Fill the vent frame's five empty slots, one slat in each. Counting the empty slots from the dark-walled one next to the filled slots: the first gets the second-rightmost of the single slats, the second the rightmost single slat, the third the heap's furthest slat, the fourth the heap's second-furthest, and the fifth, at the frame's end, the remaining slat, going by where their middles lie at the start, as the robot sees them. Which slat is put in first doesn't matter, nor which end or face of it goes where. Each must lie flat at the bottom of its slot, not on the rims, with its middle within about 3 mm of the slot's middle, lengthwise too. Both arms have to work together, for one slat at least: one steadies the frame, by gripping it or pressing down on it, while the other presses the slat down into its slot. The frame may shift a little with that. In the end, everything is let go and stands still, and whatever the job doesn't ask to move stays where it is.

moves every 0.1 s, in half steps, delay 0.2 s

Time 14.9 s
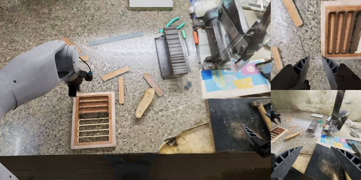C571 R593639279469558575592499539082e593626159 L442687323493600505503505400033e424581258

L489500527500500504500
L487500528
L489502527
L489502527500502502500
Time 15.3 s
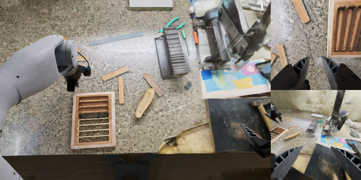C571 R593639279469558575592499539082e593626159 L439686328491599505503506400033e425583261

L489502525
L489500525
L489500527502500502500
L489500527
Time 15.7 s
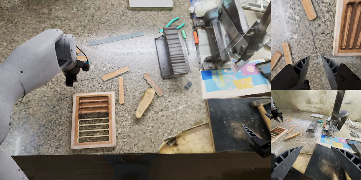C571 R593639279469558575592499539082e593626159 L437686333491599506502506400033e427586263

L489500527500502504500
L489502527
L491502527
L489502527
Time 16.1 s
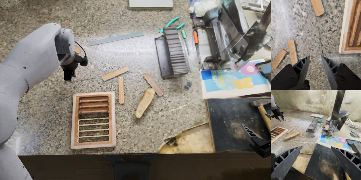C571 R593639279469558575592499539082e593626159 L435686339489599507501507400033e428589266

L489500527502502502500
L489500525
L489500525
L489502527500500504500
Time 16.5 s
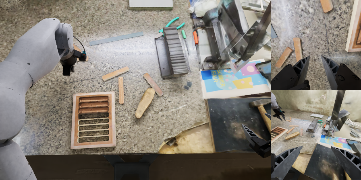C571 R593639279469558575592499539082e593626159 L433686345489599508501508400033e430593269

L489502527
L492502523
L490502521
L492502519
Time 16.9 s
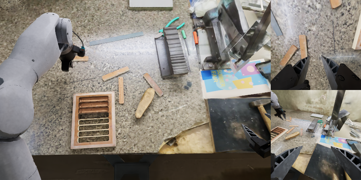C571 R593639279469558575592499539082e593626159 L431686349488599508501508400033e432596272

L494502517500502502500
L493500515
L497500510
L497502510
